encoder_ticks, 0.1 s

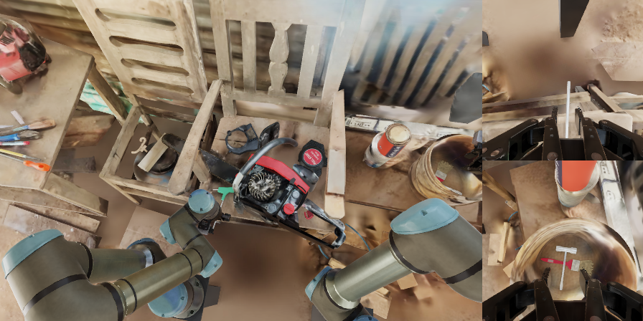R joints 47 -61 75 -103 -83 61, 611 -643 190, 9 10 -99, 97 -24 6, 46. L joints 51 -100 152 -146 -88 -31, 310 236 22, 7 0 -100, 12 99 1, 28. Camera 73 -1 1198, 39 14 -91, 18 -98 -8
2579,1348,2897,877,1108,2745,46,2628,911,3778,388,1051,1691,28

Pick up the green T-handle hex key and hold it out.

2579,1348,2897,877,1108,2745,46,2630,920,3780,379,1051,1692,28
